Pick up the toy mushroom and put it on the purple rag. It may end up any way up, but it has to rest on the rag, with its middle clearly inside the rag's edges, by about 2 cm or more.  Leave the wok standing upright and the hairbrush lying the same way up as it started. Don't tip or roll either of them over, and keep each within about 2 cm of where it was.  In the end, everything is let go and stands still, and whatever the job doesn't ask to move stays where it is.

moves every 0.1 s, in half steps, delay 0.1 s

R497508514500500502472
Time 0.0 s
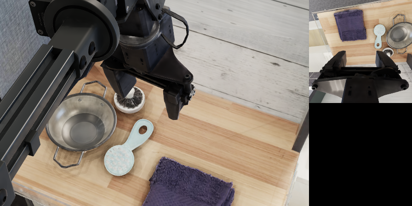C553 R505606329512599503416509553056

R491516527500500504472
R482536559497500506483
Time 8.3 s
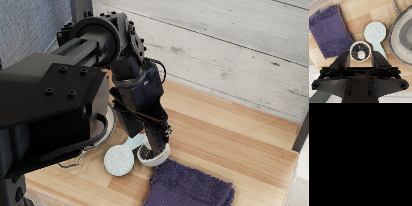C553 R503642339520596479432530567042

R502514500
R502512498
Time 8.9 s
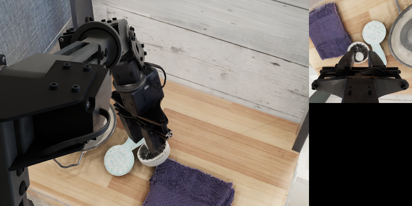C553 R503644340521596479432529567021

R502502498500500500488
R502504498500500500488
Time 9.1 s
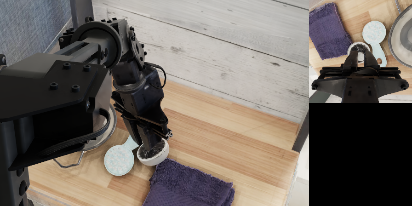C553 R503644340521596479432529567013

R502504498500500500488
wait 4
R500490498
R502480498502498502490
R510464483509498509490
R517448467514500517490
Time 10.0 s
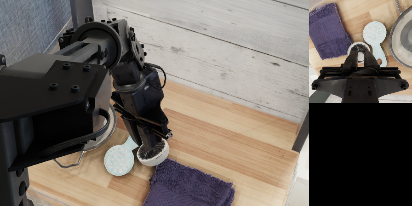C553 R503644339520596479430529565013

R533450451526502527490
R542466440533502531490
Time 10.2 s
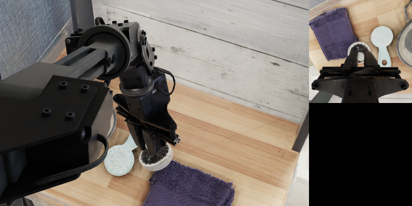C553 R505640335513598484427520565013

R544486436529504529490
R542498442526506525490
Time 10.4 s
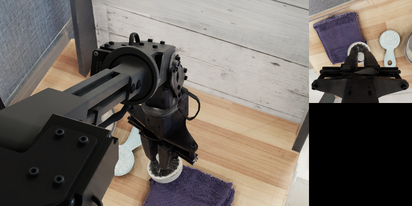C553 R509638329502600494424505565013

R530514459517506516490
R523522472511508509490
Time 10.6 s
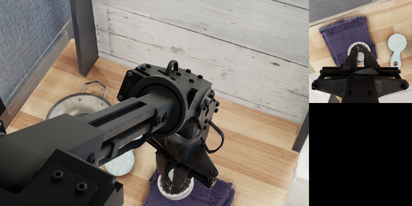C553 R512639323494600502424494565013

R509518489506504505490
R504512496
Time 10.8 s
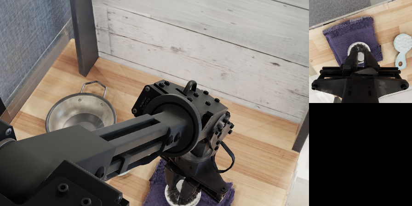C553 R514641321492600506425490566013

R500506502
hold
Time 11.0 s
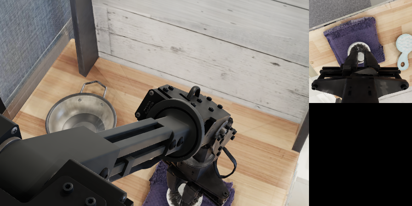C553 R515642321492600506426490566013

hold
hold
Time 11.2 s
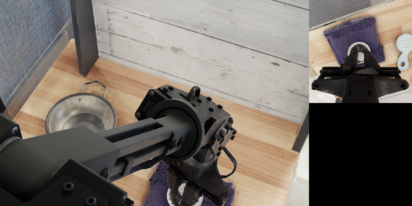C553 R515642321492600506426490566013

R500502500502500502516
R500500500502500502516
R498502500500502502512
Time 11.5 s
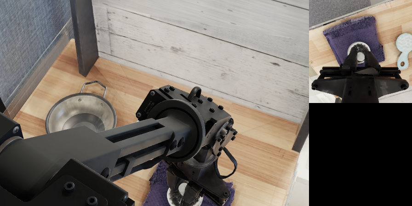C553 R515642321492599507425489566021

hold
hold
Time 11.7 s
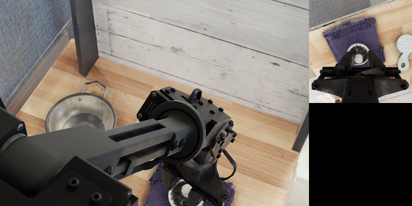C553 R514643321491599506426489566028

hold
hold
R500482500500500500514
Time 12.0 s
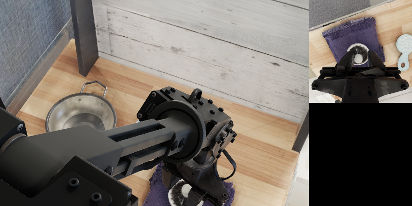C553 R514643321491599506426489566028

R502466500500500500514
R504436500502500498508
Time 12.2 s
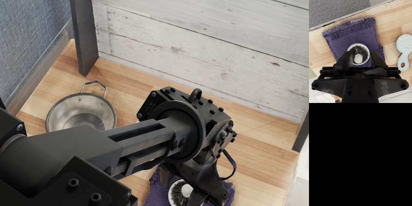C553 R514642321490599506426489566037

R506410499
R510416505505500494500
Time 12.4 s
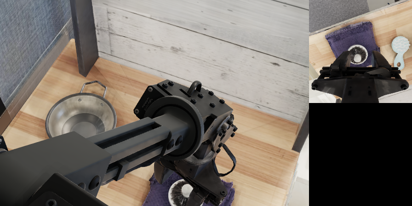C553 R513636320488599505426488567041

R510438505505500494500
R504470500
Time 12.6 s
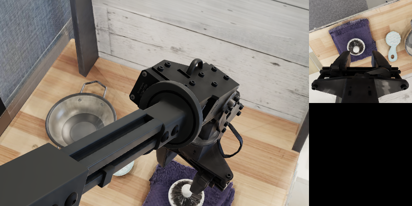C553 R514629320489599506426488566041

R504486500
R504492498
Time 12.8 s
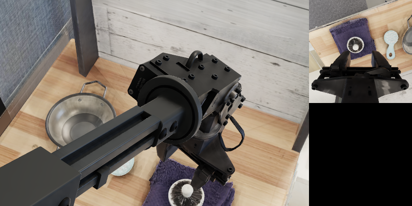C553 R514627321489599507426487566041

R504492498
R504492498
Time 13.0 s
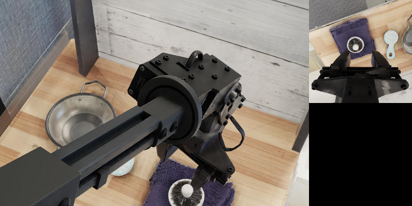C553 R514627321490599507426487566041

R502496500
hold
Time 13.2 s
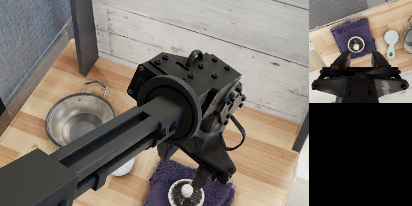C553 R514627320490599507426488566041

hold
hold
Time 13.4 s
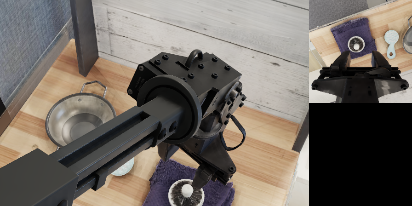C553 R514626320490599507426488566041

hold
hold
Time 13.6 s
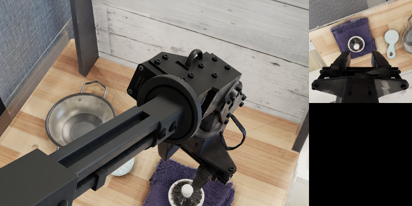C553 R514626320490599507426488566041

hold
hold
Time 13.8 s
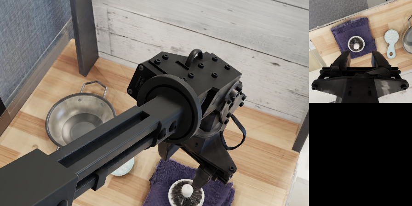C553 R514626321490599507426488566041

hold
hold
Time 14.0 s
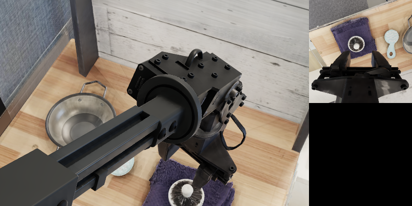C553 R514626321490599507426488566041

hold
hold
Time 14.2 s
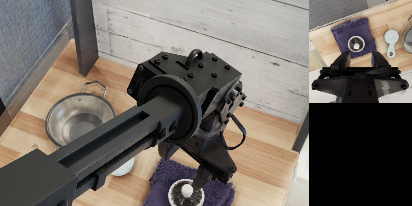C553 R514626320490599507426488566041

hold
hold
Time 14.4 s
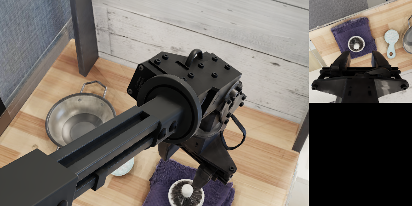C553 R514626320491599507426488566041

done
